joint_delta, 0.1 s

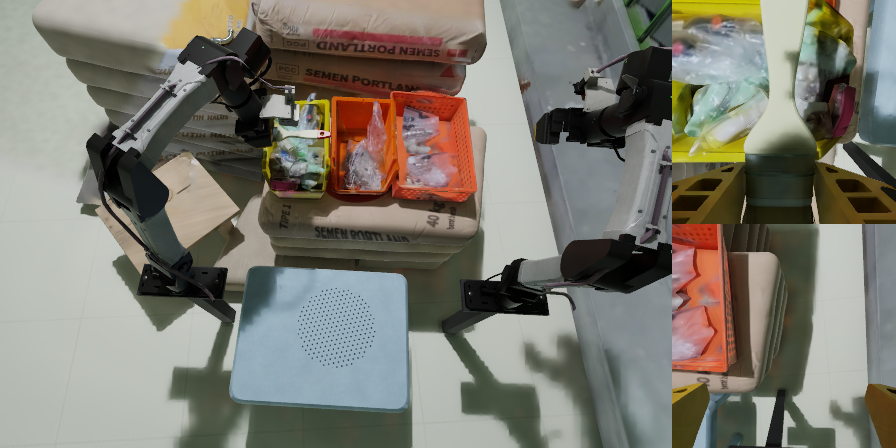R joints -13 77 97 -84 -7 -11, 273 -442 295, 45 3 -90, 1 -100 -3, 94. L joints -30 101 106 -82 14 56, 295 187 222, 7 -30 -95, -100 -5 -6, 38. Camera -237 22 954, 40 0 -92, 5 -100 2

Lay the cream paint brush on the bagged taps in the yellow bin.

L501498483508492488462
